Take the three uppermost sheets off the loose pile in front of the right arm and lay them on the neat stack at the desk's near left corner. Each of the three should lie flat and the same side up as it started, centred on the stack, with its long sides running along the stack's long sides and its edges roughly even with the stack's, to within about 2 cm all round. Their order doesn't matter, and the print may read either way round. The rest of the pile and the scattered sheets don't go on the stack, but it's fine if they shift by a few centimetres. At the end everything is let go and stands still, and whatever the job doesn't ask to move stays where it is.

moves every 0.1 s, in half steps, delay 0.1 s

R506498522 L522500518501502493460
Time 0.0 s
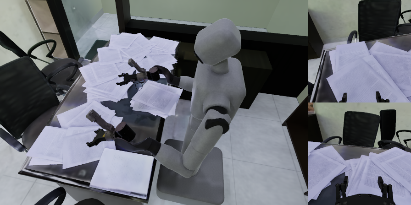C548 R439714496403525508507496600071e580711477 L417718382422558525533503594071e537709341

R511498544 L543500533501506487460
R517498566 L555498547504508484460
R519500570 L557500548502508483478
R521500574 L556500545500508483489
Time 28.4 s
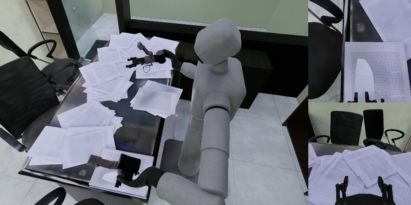C548 R451712541403525508507496600071e584705497 L457736338469594515517490598017e537644285

L521492574504502501500
L523496574507502501500
L526498571
L530502570504502498500
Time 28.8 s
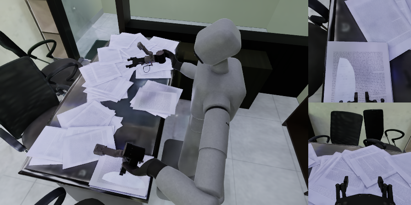C548 R451712541403525508507496600071e584705497 L461735352468593517517488598017e533646286

L530502573507502498500
L529502569
L530502570504500498500
L532502571
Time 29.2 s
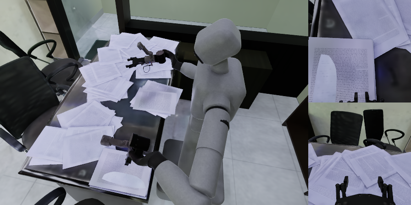C548 R451712541403525508507496600071e584705497 L466736365469593521517484597017e528649289

L532502571504502498500
L533502573507502498500e476534519
L533504570507502498500e477538522
L533504570
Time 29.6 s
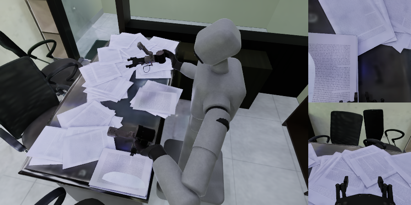C548 R451712541403525508507496600071e584705497 L471736377469592523517481597017e523654292

L530502570504500498500
L530500573506500500500
L532502571506502500500
L533504570504502498500
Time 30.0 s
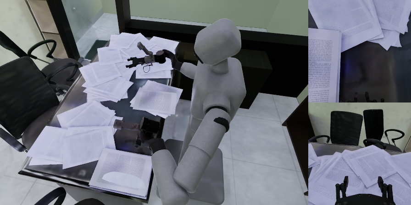C548 R451712541403525508507496600071e584705497 L478737392469591527516478596017e516661299

L532504568504500498500
L532504568506502500500
L532504568506502500500
L530506567504500498500
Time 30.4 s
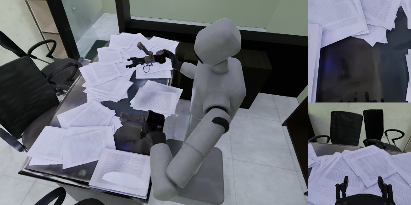C548 R451712541403525508507496600071e584705497 L483738406469590530516474595017e510668308

L529506569504500498500
L527506567504500498500
L527506567504500498500
L527506567504500498500
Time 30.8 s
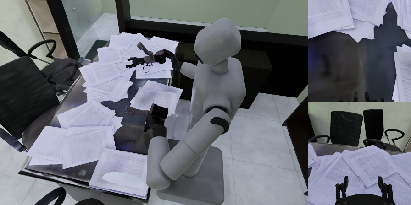C548 R451712541403525508507496600071e584705497 L488739419470590532515471595017e505674319

L529508569504500498500
L527508567504500498500e476512563
L527508567504500498500e475504564
L522508567
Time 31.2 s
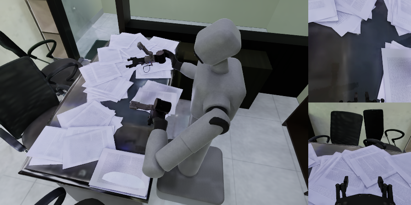C548 R451712541403525508507496600071e584705497 L494741433471589535515468594017e502679331

L520508563503502500500
L512506539
L511506532e484488537
L509506534e481484543
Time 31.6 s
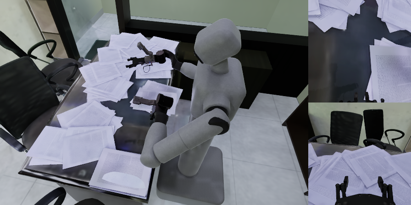C548 R451712541403525508507496600071e584705497 L497743442471589536515466593017e499680341

L505502535
L505504527
L505504515
L505504513e486482520
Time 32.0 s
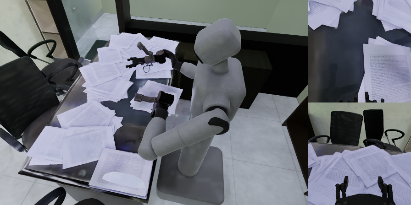C548 R451712541403525508507496600071e584705497 L498743448471588537516466593017e497679347

L503504511e485478522
L498500514
L502502513
L503504514
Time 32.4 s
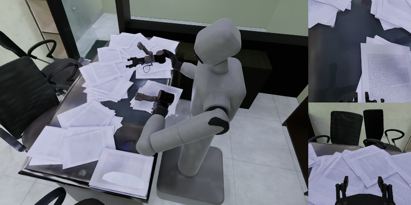C548 R451712541403525508507496600071e584705497 L498744451471588537515467593017e496677350

L505504513
L502502507e495490511
Le495488506
hold
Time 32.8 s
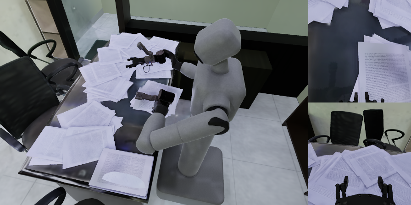C548 R451712541403525508507496600071e584705497 L499744453471588537515467593017e496677353

hold
hold
L504508504501498499500
L507516510
L507522510
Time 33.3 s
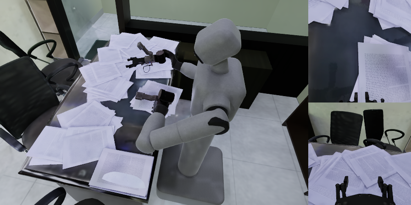C548 R451712541403525508507496600071e584705497 L499746454471588537514466593017e496677354

L505520510
L503516506
L502510504
L500506500500498500482
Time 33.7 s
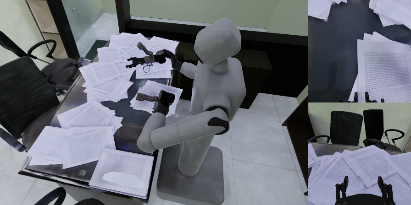C548 R451712541403525508507496600071e584705497 L500749455471588537514466593017e497678355

L500504500500500500482
L500502500500500500492
L500500500500500500493
L501492496500500500493e493486499
L500482494e490484496
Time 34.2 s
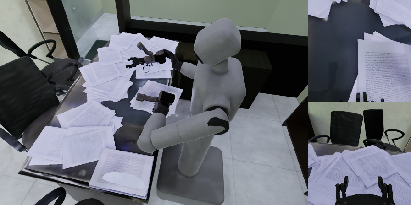C548 R451712541403525508507496600071e584705497 L500749455471588537514466593008e497678355

L495468485
L494462475
L495474482
L497490494
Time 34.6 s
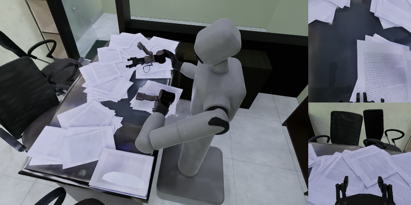C548 R451712541403525508507496600071e584705497 L500743451471588537514466593008e495675353

hold
hold
L494482483
L491466466
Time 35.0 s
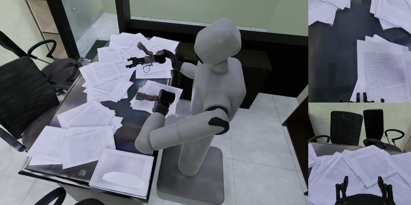C548 R451712541403525508507496600071e584705497 L500742450471589537514466593008e494674350

L482458452
L479462444
L474468440
L474472437
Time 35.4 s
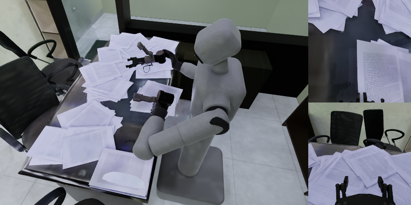C548 R451712541403525508507496600071e584705497 L496735439471589537514466593008e494669339

L473478436
L473482436501502501493
L471484434
L470486433
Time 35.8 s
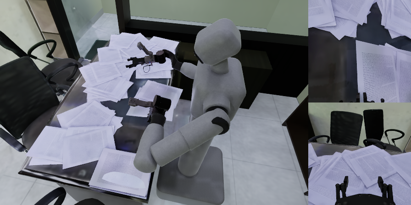C548 R451712541403525508507496600071e584705497 L491732427472588538516466593008e497664324

L470488433e539488427
L471490434e543492428
L471494434
L471496434
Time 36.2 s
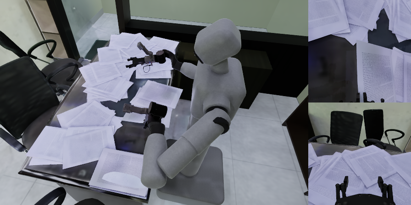C548 R451712541403525508507496600071e584705497 L485730414472588538516466593008e505660310

L470496433500500500493
L470496433
L468496432e552486450
L468498432e554488455
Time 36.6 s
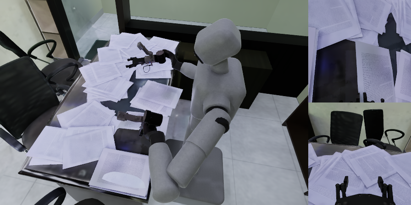C548 R451712541403525508507496600071e584705497 L480730402472588538517465592008e512656301

L468502432
L467502430500500500493
L467500430
L465500429
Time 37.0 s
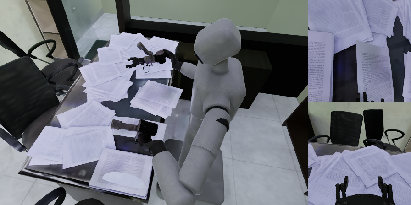C548 R451712541403525508507496600071e584705497 L474730388473588539517465592008e523652292

L467500430
L467500430
L468500429
L468500429
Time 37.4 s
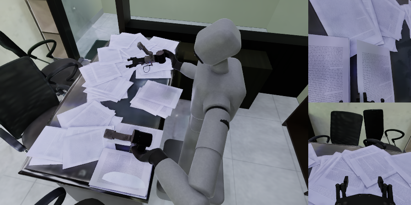C548 R451712541403525508507496600071e584705497 L469730375473588539518465592008e530648288

L468500429499500501493
L468500429
L471500429
L472502427
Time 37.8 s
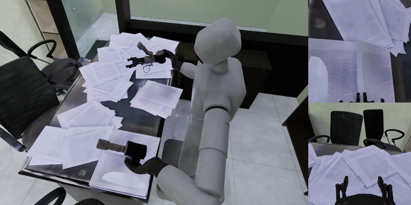C548 R451712541403525508507496600071e584705497 L464731361473588539518465592008e536645285

L472502427
L474502429
L477504429492498500493
L479506426486498503493
